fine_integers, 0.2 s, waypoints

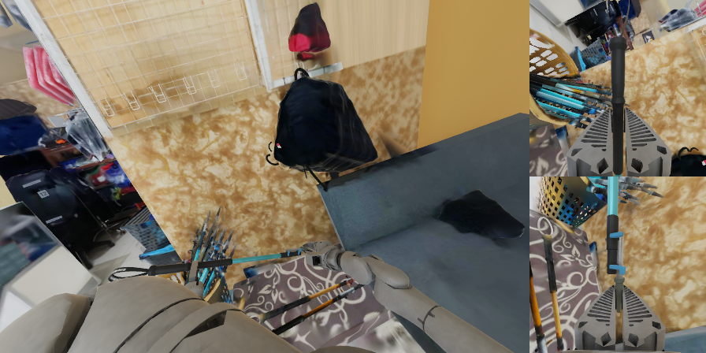R 527 327 497, 42 77 -48, 58 18 79, 13. L 167 610 682, 61 78 -9, 35 -16 92, 27. Base. Head 35 27. Camera 16 44 1152, 73 57 -38, 51 -82 -26
52679,32731,49669,12050,23914,15837,1283,16653,60976,68216,10974,18977,19810,2690,0,0,0,6109,4749

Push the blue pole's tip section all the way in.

52013,33241,49772,11905,24051,15867,815,16666,60972,68242,10967,18965,19816,0,-10,-6,4,6106,4738
